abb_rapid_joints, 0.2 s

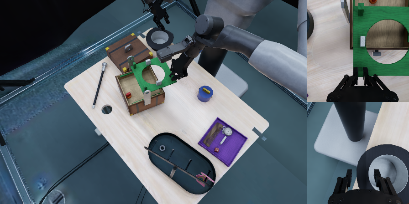R joints 80 98 -124 -123 9 -11 52, 122 -247 97, -19 54 -82, 95 33 -1, 45. L joints -75 35 98 -122 -133 15 74, 353 35 159, 39 -14 -91, -33 -95 0, 11. Camera 731 332 879, -30 -33 -90, -74 67 0
T_ROB_R: MoveAbsJ [80.1,98.3,-123.9,-123.4,8.7,-10.6,52.3], vmax, fine, tool0;
T_ROB_R: g_MoveTo 45.3;
T_ROB_L: MoveAbsJ [-75.2,35.4,97.6,-121.6,-132.6,14.7,73.9], vmax, fine, tool0;
T_ROB_L: g_MoveTo 10.8;

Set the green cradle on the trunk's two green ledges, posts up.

T_ROB_R: g_MoveTo 46.3;
T_ROB_L: MoveAbsJ [-76.3,33.3,97.5,-116.8,-133.1,16.7,72.0], vmax, fine, tool0;
T_ROB_L: g_MoveTo 0.0;
